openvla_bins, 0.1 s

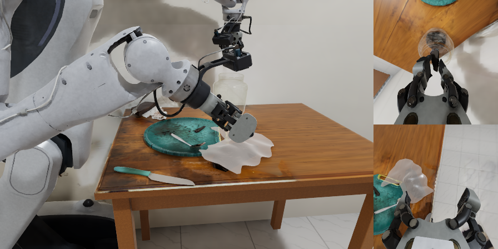R 116 -2 536, 78 47 41, 25 37 -89, 121. L 169 -246 968, 0 92 38, -83 -22 52, 15. Camera 364, 0 -92 -38

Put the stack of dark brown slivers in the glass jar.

128 128 128 128 128 128 255 131 138 137 128 128 127 23
